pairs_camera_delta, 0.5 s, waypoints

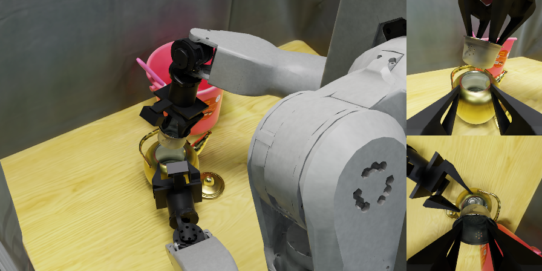R -65 -12 1131, -21 73 65, -75 -55 37, 45. L -70 68 1153, -19 -71 68, 98 -14 13, 59. Camera 1014, 0 -65 -76

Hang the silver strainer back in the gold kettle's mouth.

R: position x=-9 y=+13 z=+11 rotation rx=-0.4 ry=+1.1 rz=-2.2 grip=+20 | L: grip=+1
